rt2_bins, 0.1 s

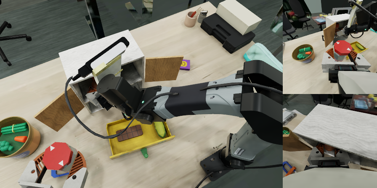R 409 45 126, 82 27 -50, 31 -95 0, 46. L 219 209 165, 78 -53 -32, -57 -82 0, 63. Camera 66 58 659, 41 -21 -89, -46 -89 0

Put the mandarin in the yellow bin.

0 126 127 129 127 129 128 157 128 128 128 128 128 128 143
